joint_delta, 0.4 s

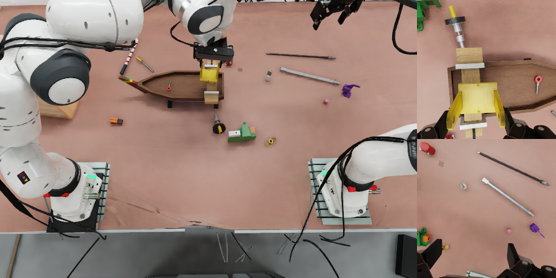R joints 19 -19 -3 -124 -1 104 2, 433 -401 383, -1 -1 -100, 24 -97 0, 88. L joints -50 30 -3 -85 4 109 127, 407 -11 224, -2 11 -99, 5 99 11, 73. Camera -225 8 1027, 37 -1 -93, -2 -100 0

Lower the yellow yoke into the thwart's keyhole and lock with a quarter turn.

R500500500500500500500501 L492510504515505510488460
